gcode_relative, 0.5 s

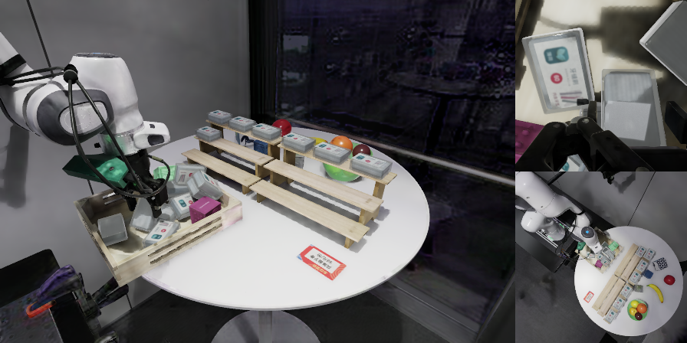R 381 90 47, 4 3 -100, -41 91 1, 63. Camera 200 -490 453, 60 64 -49, 73 -69 -1

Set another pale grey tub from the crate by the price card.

G91 G1 X-1.5 Y-0.7 Z8.0 A0.0 B0.0 C0.0 S12.5
